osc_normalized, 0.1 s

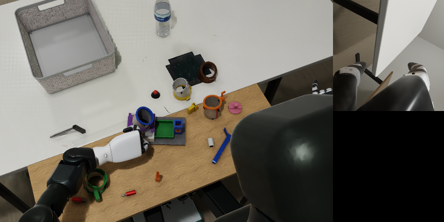R 380 -517 117, 78 -42 -46, 57 19 80, 62, tips -19 32 218, -12 107 212, -21 60 145, -42 70 137, -64 81 133. L 452 90 69, 35 -52 -78, -40 -84 38, 12, tips 25 101 183, 18 135 181, 26 99 132, 45 106 120, 66 117 112. Camera -4 184 1107, 44 -18 -88, -38 -93 0

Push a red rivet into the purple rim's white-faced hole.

[0.000, 0.000, 0.000, 0.000, 0.000, 0.000, -0.33, 0.000, 0.000, 0.000, 0.000, 0.000, 0.000, 0.000, 0.000, 0.000, 0.000, 0.000, 0.000, 0.000, 0.000, 0.000, 0.011, -0.005, -0.002, 0.000, 0.000, 0.000, 1.00, 0.000, 0.000, 0.000, 0.000, 0.000, 0.000, 0.000, 0.000, 0.000, 0.000, 0.000, 0.000, 0.000, 0.000, 0.000]
